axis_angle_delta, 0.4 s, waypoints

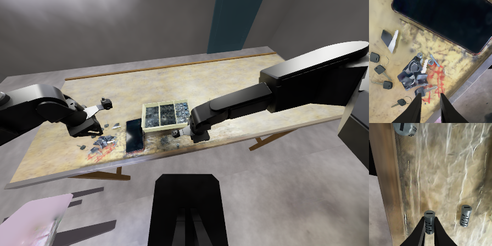R 408 -27 24, 0 1 -100, 97 23 1, 9. L 393 358 119, 0 0 -100, -74 -68 0, 20. Base. Camera 220 27 478, 51 0 -86, 0 -100 0

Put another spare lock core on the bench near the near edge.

right position: -0.3 0.0 -0.8; rotation: -0.07 0.76 0.64 0.6; gripper: 0.3
left position: 0.0 0.0 0.0; rotation: 0.37 0.55 -0.75 0.2; gripper: 2.1
base: 0.0 0.0 0.0
